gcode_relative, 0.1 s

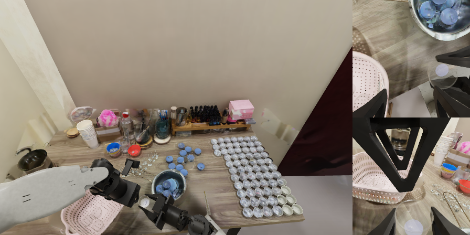R 438 183 116, 45 89 -11, 89 -43 18, 40. L 440 232 149, 18 -16 -97, -36 -93 8, 55. Base. Camera 156 58 748, 76 1 -64, 0 -100 -2

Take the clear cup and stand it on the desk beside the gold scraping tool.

T1 G91 G1 X-2.9 Y-15.4 Z-0.6 A-0.3 B0.8 C-2.2 S37.4
T2 G91 G1 X0.7 Y6.5 Z-0.7 A-0.1 B-0.7 C-0.2 S56.0
